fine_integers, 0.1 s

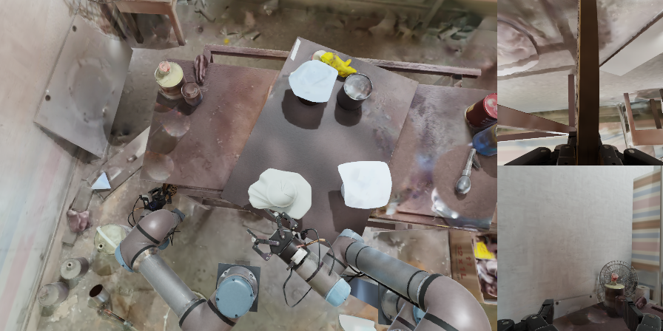R 235 258 1128, 60 80 -7, 80 -60 0, 76. L 417 744 396, 90 -22 -38, 27 96 6, 19. Camera 172 278 2103, 23 2 -97, 9 -100 0
23545,25761,112784,-17302,-8628,-16157,7632,41749,74449,39573,3056,19429,-1175,1938

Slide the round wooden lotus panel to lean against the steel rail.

23546,25770,112797,-17315,-8644,-16151,7597,47231,72658,42412,3188,18754,-1459,23
